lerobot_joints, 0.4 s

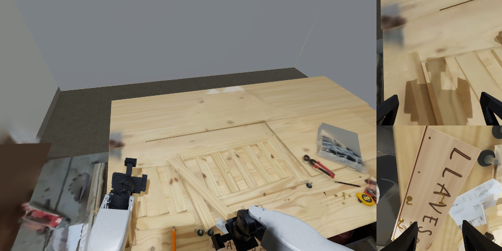R joints -16 -46 57 112 46 -36 79, 362 -145 93, 1 1 -100, 95 31 1, 49. L joints -6 8 -1 -98 0 41 0, 599 275 138, 79 6 -61, -2 -99 -13, 89. Torso joints -100. Base. Camera 155 60 866, 73 -3 -68, -1 -100 3
{"right_j1.pos": -16.5, "right_j2.pos": -46.2, "right_j3.pos": 57.0, "right_j4.pos": 111.6, "right_j5.pos": 45.6, "right_j6.pos": -36.3, "right_j7.pos": 78.6, "right_grip.pos": 54, "left_j1.pos": -5.6, "left_j2.pos": 7.9, "left_j3.pos": -0.6, "left_j4.pos": -98.4, "left_j5.pos": -0.2, "left_j6.pos": 40.7, "left_j7.pos": 0.1, "left_grip.pos": 99, "t1.pos": -100.0, "forward.pos": 0.0, "left.pos": 0.0, "turn_left.pos": 0.0}

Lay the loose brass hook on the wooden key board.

{"right_j1.pos": -16.1, "right_j2.pos": -46.1, "right_j3.pos": 55.8, "right_j4.pos": 111.6, "right_j5.pos": 46.2, "right_j6.pos": -36.2, "right_j7.pos": 79.2, "right_grip.pos": 55, "left_j1.pos": -5.6, "left_j2.pos": 7.9, "left_j3.pos": -0.6, "left_j4.pos": -98.4, "left_j5.pos": -0.2, "left_j6.pos": 40.7, "left_j7.pos": 0.1, "left_grip.pos": 99, "t1.pos": -100.0, "forward.pos": 0.0, "left.pos": 0.0, "turn_left.pos": 0.0}
